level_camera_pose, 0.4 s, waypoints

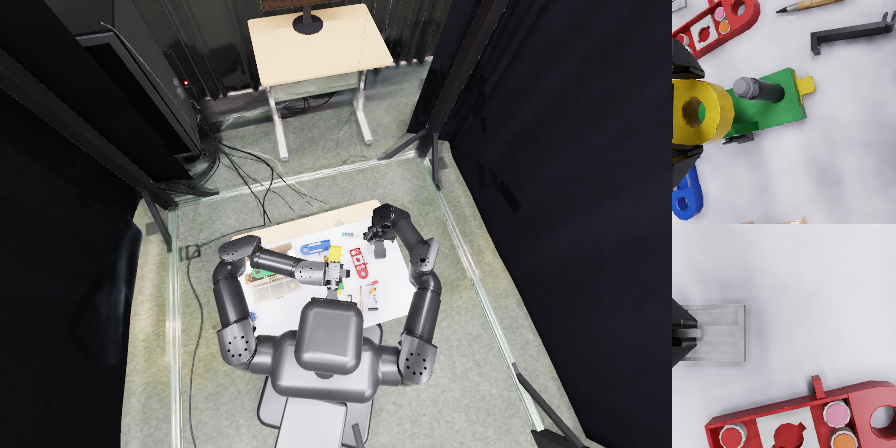R 204 1252 425, 0 100 0, -100 0 -6, 5. L 9 1136 248, 1 97 24, -100 -1 8, 52. Camera 1294, 2 92 38, 100 -2 0
R551813356500600500400500494005 L502784312501597524400499508052

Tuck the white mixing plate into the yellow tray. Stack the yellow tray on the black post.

R551813356500600499400500494000 L505784313500597525400499505010
